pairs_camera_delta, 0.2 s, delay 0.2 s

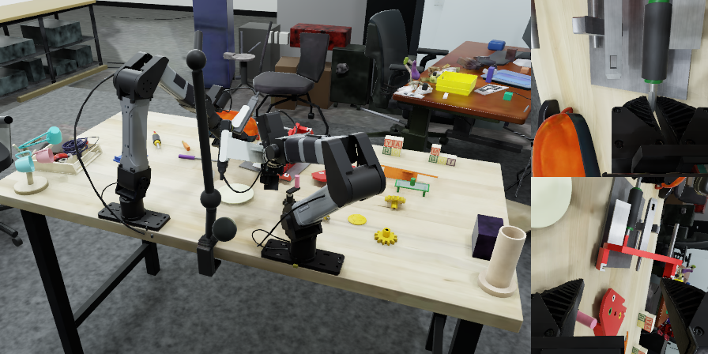R 17 -49 1341, -6 4 100, 5 -100 5, 93. L -72 -85 1567, 57 54 62, -44 84 -33, 9. Camera 740, 0 -87 -49

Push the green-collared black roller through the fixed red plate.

R: position x=+0 y=+0 z=+0 rotation rx=+0.0 ry=-0.1 rz=+0.0 | L: position x=+10 y=+3 z=-6 rotation rx=-0.3 ry=-0.3 rz=+0.0 grip=-9
